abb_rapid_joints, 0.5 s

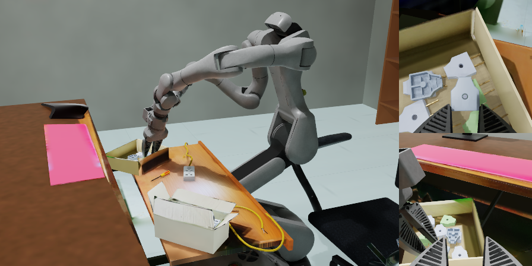R joints -87 -11 28 -143 -14 -60 66, 493 -263 168, 76 41 -50, 47 -88 0, 45. L joints -23 9 118 -74 -86 37 -15, 541 -140 38, 12 -42 -90, -96 -26 0, 33. Camera 962 1689 818, -32 -88 -34, -94 34 0
T_ROB_R: MoveAbsJ [-86.8,-11.1,27.6,-143.4,-13.8,-60.3,66.3], vmax, fine, tool0;
T_ROB_R: g_MoveTo 44.8;
T_ROB_L: MoveAbsJ [-23.5,9.4,117.6,-74.2,-86.1,37.3,-15.4], vmax, fine, tool0;
T_ROB_L: g_MoveTo 32.7;

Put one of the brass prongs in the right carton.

T_ROB_R: g_MoveTo 46.6;
T_ROB_L: MoveAbsJ [-23.6,9.3,117.6,-73.9,-86.1,37.5,-15.6], vmax, fine, tool0;
T_ROB_L: g_MoveTo 45.0;
